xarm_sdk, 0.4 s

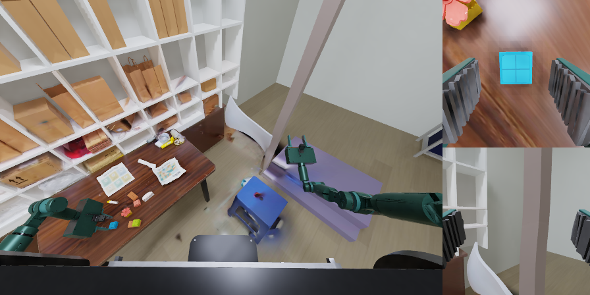R 677 -452 244, 94 0 33, 0 -100 1, 80. L 232 607 63, 3 -21 -98, -99 -14 0, 49. Base. Camera 61 1 891, 64 1 -77, 1 -100 -1
right.set_servo_cartesian([677.0, -451.7, 244.0, 1.1, -70.7, 178.9])
right.set_gripper_position(850)
left.set_servo_cartesian([231.5, 606.8, 62.8, -179.9, -12.2, -81.7])
left.set_gripper_position(515)
base.move(0.0, 0.0, 0.0)

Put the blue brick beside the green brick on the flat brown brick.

right.set_servo_cartesian([677.0, -451.6, 244.0, 1.0, -70.7, 179.0])
left.set_servo_cartesian([232.7, 601.1, 41.3, -179.9, -11.8, -80.8])
left.set_gripper_position(503)
